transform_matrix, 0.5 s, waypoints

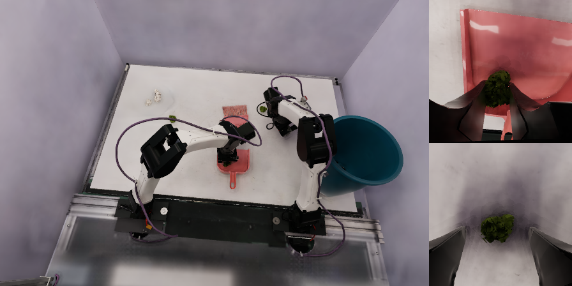R 434 -272 22, 27 -60 -75, -91 -41 -1, 76. L 227 -10 29, 21 3 -98, 16 -99 0, 24. Camera -161 19 947, 46 3 -89, 8 -100 1
right matrix: 0.304 -0.912 0.274 0.434 -0.691 -0.409 -0.596 -0.272 0.656 -0.008 -0.755 0.022; gripper: 0.076
left matrix: 0.964 0.161 0.212 0.227 0.158 -0.987 0.031 -0.010 0.214 0.004 -0.977 0.029; gripper: 0.024

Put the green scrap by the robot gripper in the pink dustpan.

right matrix: 0.302 -0.913 0.275 0.432 -0.681 -0.408 -0.608 -0.275 0.667 -0.003 -0.745 0.023; gripper: 0.077
left matrix: 0.966 0.158 0.206 0.227 0.154 -0.987 0.035 -0.010 0.209 -0.002 -0.978 0.029; gripper: 0.023
